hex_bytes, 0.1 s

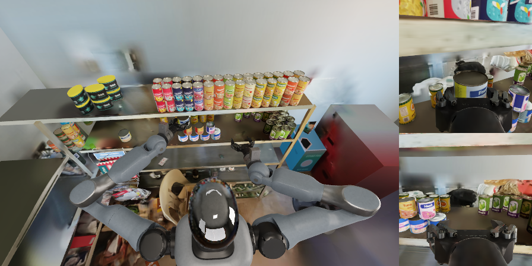R 217 804 676, -13 25 96, 99 0 13, 94. L -126 752 791, 38 27 88, 92 0 -40, 71. Camera 923, -2 74 67, 100 3 0

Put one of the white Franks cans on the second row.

80080080080080080014A80F93B88E7CF7F980D6DD
